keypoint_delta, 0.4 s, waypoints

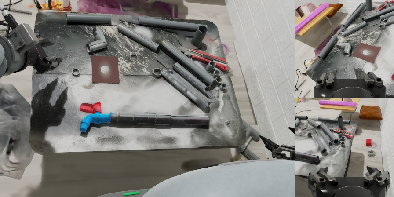R 512 737 360, -29 60 75, 94 2 35, 97. L -70 730 522, 37 69 62, 63 30 -72, 42. Camera 841, 19 85 49, 98 -22 0

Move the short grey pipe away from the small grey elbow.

L558495684470539419513551437
